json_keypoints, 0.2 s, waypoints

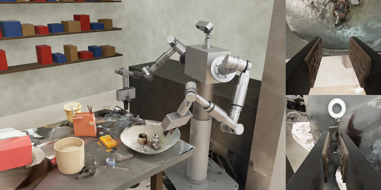R 469 -294 49, 0 0 -100, 97 24 0, 9. L 435 417 177, 14 -48 -86, -96 -26 -1, 32. Camera 1018 1616 884, -32 -88 -34, -94 34 0
{"right": {"points": [468.8, -294.2, 168.6, 454.7, -297.1, 48.6, 482.5, -290.4, 48.6]}, "left": {"points": [417.9, 475.4, 280.3, 410.2, 410.5, 176.4, 460.1, 424.0, 177.1]}}

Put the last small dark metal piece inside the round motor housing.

{"right": {"points": [469.3, -267.9, 172.1, 457.1, -269.7, 52.1, 481.2, -265.4, 52.1]}, "left": {"points": [418.0, 475.5, 280.6, 410.2, 410.5, 176.7, 460.5, 424.2, 177.4]}}
